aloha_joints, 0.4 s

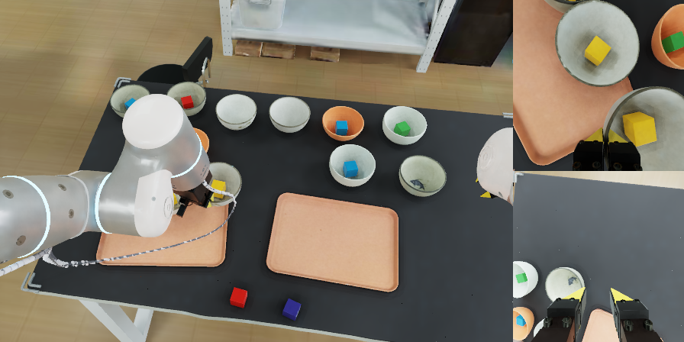R joints 70 -40 -80 112 3 44 69, 648 -433 177, 25 6 -97, -93 -25 -26, 25. L joints -50 -56 55 110 -8 64 -75, 586 163 90, 24 -6 -97, 94 -25 24, 6. Camera 89 -15 940, 57 7 -82, 13 -99 0
[-0.881, -0.975, 0.969, 1.928, -0.135, 1.115, -1.315, 0.08, 1.228, -0.704, -1.396, 1.947, 0.049, 0.769, 1.197, 0.30]

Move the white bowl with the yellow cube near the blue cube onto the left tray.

[-0.888, -0.945, 0.982, 1.963, -0.124, 1.132, -1.305, 0.00, 1.228, -0.704, -1.396, 1.947, 0.049, 0.769, 1.197, 0.29]
